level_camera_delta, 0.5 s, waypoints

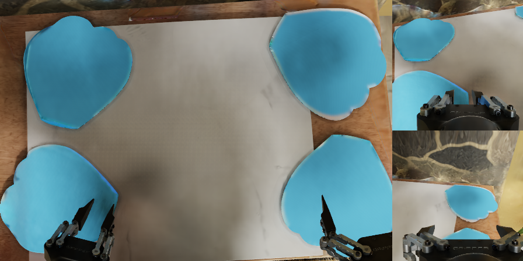R 210 715 13, -14 55 82, 98 -2 18, 103. L -167 788 -14, 16 73 66, 97 0 -24, 32. Camera 837, -2 99 13, 100 3 0

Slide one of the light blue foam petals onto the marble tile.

L508508500499500501499
